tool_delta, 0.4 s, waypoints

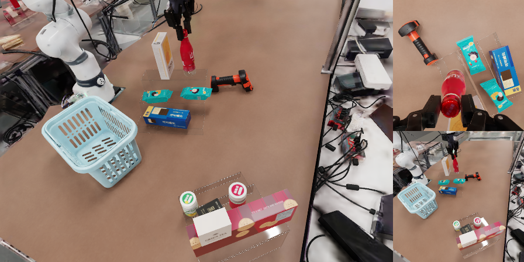R -93 401 831, 1 100 0, -56 0 -83, 28. Camera 726, -9 75 66, 99 12 0

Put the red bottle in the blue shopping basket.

R501500466499499500472
